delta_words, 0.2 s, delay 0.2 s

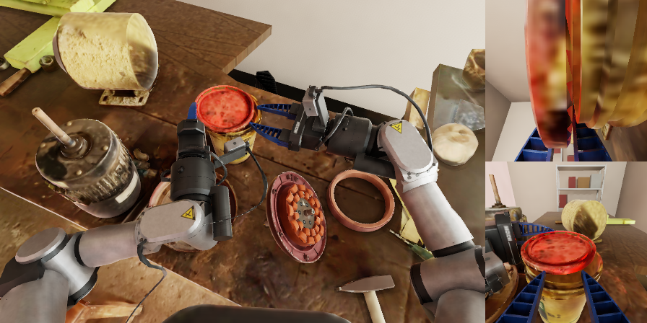R 38 505 417, -93 8 35, 35 0 94, 49. L -114 496 432, -9 1 100, -1 100 -1, 18. Camera 659, 0 86 51, 100 0 0

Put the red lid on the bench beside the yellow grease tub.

R down 13 near 1 tipnear 1 tipright 1 open 1 L up 11 tipaway 1 close 18
